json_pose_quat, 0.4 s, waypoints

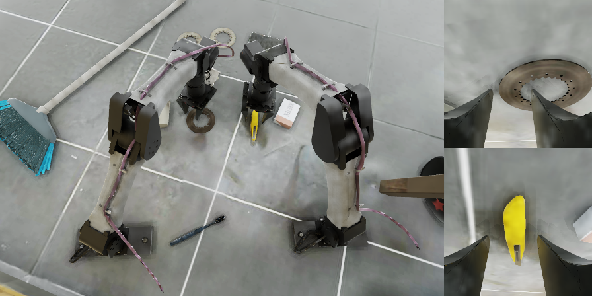R 375 -119 23, 1 0 -100, -16 -99 0, 54. L 403 92 13, -2 2 -100, -50 -87 0, 43. Camera 30 21 737, 32 -3 -95, -3 -100 2
{"right": {"position": [0.375, -0.119, 0.023], "rotation": [0.000, -0.997, 0.080, -0.003], "gripper": 0.054}, "left": {"position": [0.403, 0.092, 0.013], "rotation": [0.006, -0.966, 0.259, 0.013], "gripper": 0.043}}

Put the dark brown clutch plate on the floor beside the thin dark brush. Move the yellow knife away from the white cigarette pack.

{"right": {"position": [0.368, -0.122, 0.007], "rotation": [-0.005, -0.997, 0.071, 0.009], "gripper": 0.053}, "left": {"position": [0.403, 0.093, 0.010], "rotation": [0.003, -0.967, 0.253, 0.004]}}
